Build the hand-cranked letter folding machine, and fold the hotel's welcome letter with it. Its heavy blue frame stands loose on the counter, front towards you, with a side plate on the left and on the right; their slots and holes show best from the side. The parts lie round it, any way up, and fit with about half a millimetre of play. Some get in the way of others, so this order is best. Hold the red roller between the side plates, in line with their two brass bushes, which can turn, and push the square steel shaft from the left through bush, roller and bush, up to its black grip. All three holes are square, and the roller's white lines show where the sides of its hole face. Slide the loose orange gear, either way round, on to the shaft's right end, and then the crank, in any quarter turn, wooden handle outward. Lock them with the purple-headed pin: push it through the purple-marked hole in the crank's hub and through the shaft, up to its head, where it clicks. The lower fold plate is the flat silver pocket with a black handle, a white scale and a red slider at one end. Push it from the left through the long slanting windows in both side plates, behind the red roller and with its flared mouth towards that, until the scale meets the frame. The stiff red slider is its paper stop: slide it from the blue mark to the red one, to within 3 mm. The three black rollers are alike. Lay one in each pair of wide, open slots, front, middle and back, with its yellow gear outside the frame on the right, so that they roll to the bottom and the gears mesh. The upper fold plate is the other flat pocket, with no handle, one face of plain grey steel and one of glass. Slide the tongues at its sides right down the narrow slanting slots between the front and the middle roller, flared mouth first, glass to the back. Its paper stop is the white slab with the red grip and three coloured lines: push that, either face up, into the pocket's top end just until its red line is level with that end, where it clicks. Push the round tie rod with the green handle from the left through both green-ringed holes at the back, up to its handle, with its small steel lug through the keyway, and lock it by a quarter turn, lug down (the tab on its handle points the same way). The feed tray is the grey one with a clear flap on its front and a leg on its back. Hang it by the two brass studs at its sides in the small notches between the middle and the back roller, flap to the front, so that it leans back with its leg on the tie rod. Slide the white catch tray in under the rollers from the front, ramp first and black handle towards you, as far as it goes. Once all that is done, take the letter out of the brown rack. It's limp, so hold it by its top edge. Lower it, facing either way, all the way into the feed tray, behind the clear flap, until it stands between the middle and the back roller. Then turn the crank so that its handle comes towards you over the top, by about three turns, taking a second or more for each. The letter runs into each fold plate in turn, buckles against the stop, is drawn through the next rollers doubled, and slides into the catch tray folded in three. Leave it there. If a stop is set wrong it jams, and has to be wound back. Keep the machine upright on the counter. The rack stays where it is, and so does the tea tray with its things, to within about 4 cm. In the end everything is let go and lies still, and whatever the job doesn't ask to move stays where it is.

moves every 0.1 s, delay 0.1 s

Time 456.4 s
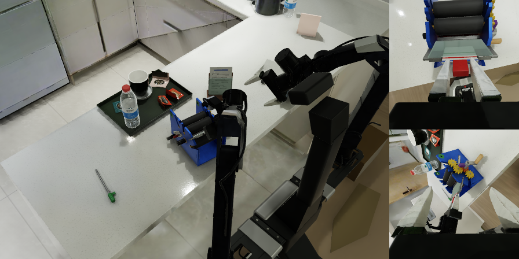C549 R553727488436572526565569468097 L515746462468581549584501554032

L512472484
L513467486
L509479491
L504491498
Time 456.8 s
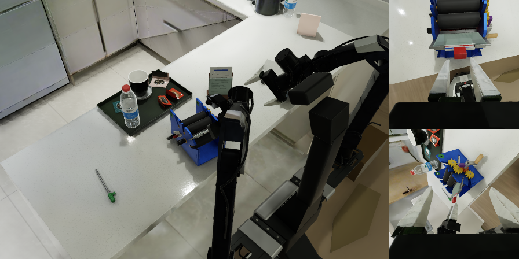C549 R553727488436572526565569468097 L518738457469581549585500553032

L501498500
hold
hold
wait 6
L494483497
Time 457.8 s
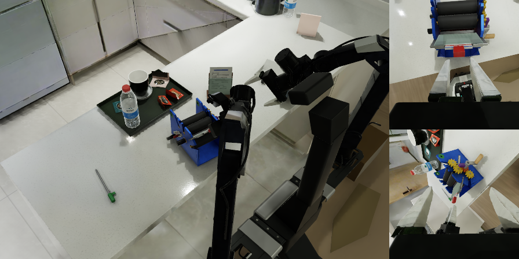C549 R553727488436572526565569468097 L519736456469581550585500553032

L488466493499500499500
L478476490
L469495488501499499500
L465513482
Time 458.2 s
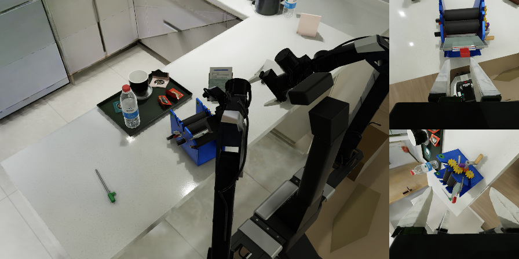C549 R553727488436572526565569468097 L512728453469581550585499553032

L477514486
L477512487498499499500
L474511486
L465514482499499499500
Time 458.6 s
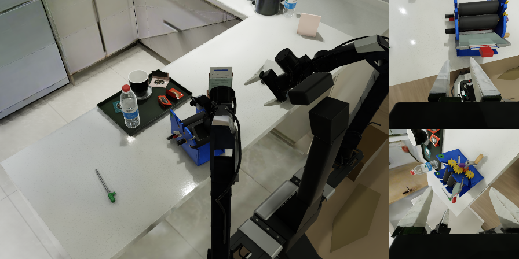C549 R553727488436572526565569468097 L504734449470583548585501553032

L477510486
L477510487
L474511486500500499500
L466514481
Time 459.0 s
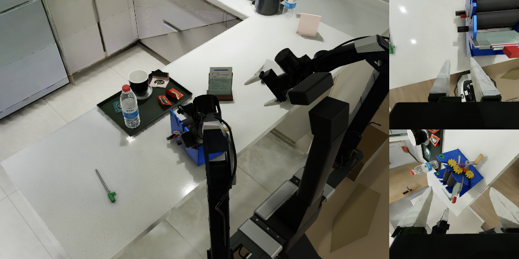C549 R553727488436572526565569468097 L493739443471583547585500552032

L477510487
L478510487499499499500
L474511486
L466514481499499499500
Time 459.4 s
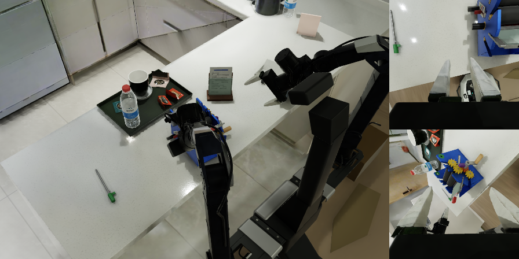C549 R553727488436572526565569468097 L485743439472584546585500552032

L478510486
L478510487
L474511487499500499500
L466514481
